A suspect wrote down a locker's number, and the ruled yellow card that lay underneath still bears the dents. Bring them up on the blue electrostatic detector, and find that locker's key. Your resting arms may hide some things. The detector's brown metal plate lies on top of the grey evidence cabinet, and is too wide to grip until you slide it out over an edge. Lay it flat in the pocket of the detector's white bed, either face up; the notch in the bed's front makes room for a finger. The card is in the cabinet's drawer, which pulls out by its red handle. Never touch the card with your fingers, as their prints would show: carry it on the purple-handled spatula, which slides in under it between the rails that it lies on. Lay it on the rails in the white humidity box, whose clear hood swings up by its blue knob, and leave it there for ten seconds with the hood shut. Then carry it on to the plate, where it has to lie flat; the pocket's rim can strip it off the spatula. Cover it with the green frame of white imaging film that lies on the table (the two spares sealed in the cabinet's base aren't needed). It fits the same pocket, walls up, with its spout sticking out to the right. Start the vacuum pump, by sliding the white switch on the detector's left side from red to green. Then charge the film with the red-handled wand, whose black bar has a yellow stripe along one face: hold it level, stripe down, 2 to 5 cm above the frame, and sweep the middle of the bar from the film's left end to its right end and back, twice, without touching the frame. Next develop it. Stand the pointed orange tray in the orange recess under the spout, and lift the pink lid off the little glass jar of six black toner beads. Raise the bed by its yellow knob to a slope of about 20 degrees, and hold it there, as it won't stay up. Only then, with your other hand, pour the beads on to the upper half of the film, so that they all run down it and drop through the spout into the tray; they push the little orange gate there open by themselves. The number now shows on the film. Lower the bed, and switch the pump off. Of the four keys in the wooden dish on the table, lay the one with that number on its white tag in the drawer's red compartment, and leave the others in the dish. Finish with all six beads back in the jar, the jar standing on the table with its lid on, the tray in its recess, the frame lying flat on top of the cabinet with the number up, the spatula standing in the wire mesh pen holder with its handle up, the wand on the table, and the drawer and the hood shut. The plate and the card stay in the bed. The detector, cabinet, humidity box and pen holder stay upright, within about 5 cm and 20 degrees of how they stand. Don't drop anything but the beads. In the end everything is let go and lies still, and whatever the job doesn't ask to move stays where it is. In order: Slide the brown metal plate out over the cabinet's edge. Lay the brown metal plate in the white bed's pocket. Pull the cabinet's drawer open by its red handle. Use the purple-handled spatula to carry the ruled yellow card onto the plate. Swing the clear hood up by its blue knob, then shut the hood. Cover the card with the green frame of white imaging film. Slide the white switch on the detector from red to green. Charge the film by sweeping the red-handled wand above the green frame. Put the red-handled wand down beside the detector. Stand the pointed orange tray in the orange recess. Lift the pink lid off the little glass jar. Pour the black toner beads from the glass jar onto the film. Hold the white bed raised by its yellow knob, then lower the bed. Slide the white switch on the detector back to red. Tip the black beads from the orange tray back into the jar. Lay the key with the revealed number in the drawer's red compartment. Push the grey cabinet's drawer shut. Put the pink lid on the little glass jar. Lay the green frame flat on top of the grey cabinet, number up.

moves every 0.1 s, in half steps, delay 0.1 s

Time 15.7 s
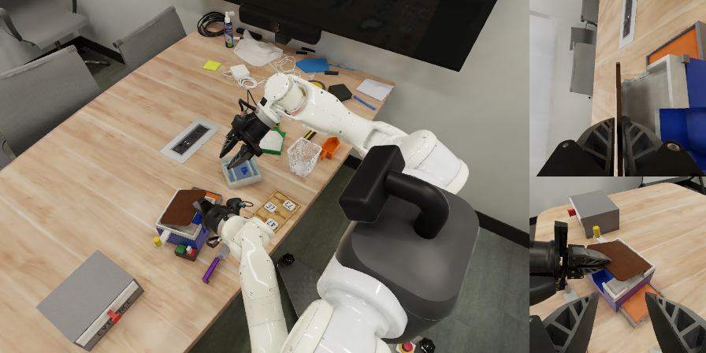C551 R472684406435564460448500586042e584667409 L446708385432537564537592487010e508695268

L501504498
hold
hold
L503512500
L506522499
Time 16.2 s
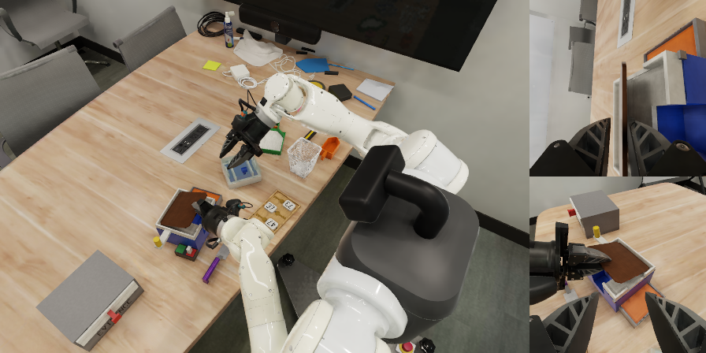C551 R472684406435564460448500586042e584667409 L446709384432537564537592487014e508695267

L507532498
L508534496
L507522498
L504520498498500499506
L504518498500500500506
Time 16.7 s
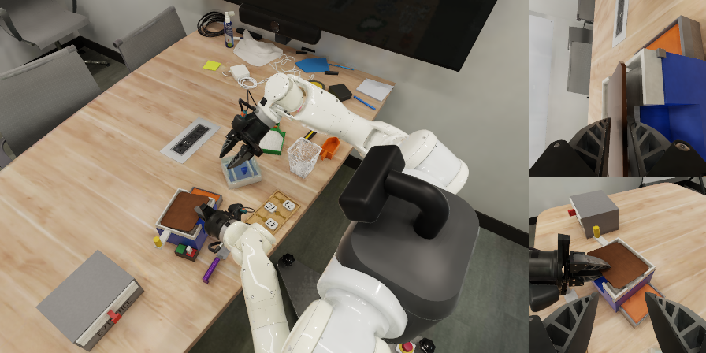C551 R472684406435564460448500586042e584667409 L447714384432537564537592487015e510695267

L505522497e517502501
L504516498
L501514498
L501514498
L504518498
